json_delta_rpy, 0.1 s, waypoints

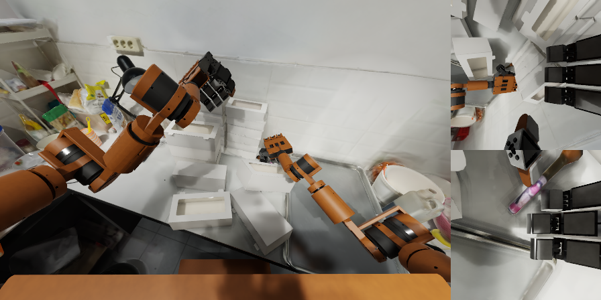R 698 -277 11, -30 -17 -94, -62 78 5, 12, tips -134 -59 125, -125 -84 110, -87 -99 113, -68 -126 102. L 641 -8 455, -6 -77 -63, 57 50 -66, 46, tips -133 60 128, -139 112 128, -116 140 126, -90 162 115. Base. Head 0 45. Camera 89 2 708, 72 -1 -70, 0 -100 0

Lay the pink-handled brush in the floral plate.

{"right": {"position": {"x": -1.8, "y": -3.2, "z": 19.5}, "rotation": {"roll": -0.1, "pitch": 0.0, "yaw": -0.1}, "grip": 0.10, "thumb": {"thumb_x": 1.2, "thumb_y": 0.6, "thumb_z": 1.0}, "index": {"index_x": 0.0, "index_y": -0.1, "index_z": 0.6}, "middle": {"middle_x": 0.3, "middle_y": 0.3, "middle_z": -0.1}, "ring": {"ring_x": 0.5, "ring_y": 0.5, "ring_z": -0.2}}, "left": {"position": {"x": -0.5, "y": -0.7, "z": -0.4}, "rotation": {"roll": -0.1, "pitch": 0.0, "yaw": -0.4}, "grip": 0.37, "thumb": {"thumb_x": 0.3, "thumb_y": 1.4, "thumb_z": -1.2}, "index": {"index_x": 0.1, "index_y": 0.0, "index_z": 0.3}, "middle": {"middle_x": -0.4, "middle_y": 0.3, "middle_z": -0.1}, "ring": {"ring_x": -0.2, "ring_y": 0.3, "ring_z": 0.0}}, "base": {"forward": 0.0, "left": 0.0, "turn_left": -0.1}, "head": {"pan": 0.0, "tilt": -0.2}}
